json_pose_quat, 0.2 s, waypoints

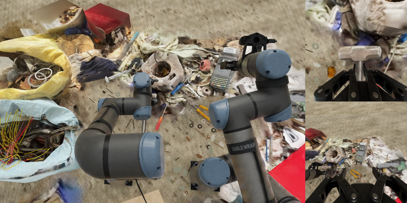R 374 -266 420, 48 0 -88, -1 -100 0, 88. L 343 106 29, 1 0 -100, 0 -100 0, 26. Camera -105 10 1211, 37 5 -93, 6 -100 -2
{"right": {"position": [0.374, -0.266, 0.420], "rotation": [0.002, -0.969, 0.003, -0.248], "gripper": 0.088}, "left": {"position": [0.343, 0.106, 0.029], "rotation": [0.001, 1.000, 0.002, 0.003], "gripper": 0.026}}

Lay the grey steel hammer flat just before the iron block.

{"left": {"position": [0.343, 0.106, 0.025], "gripper": 0.000}}
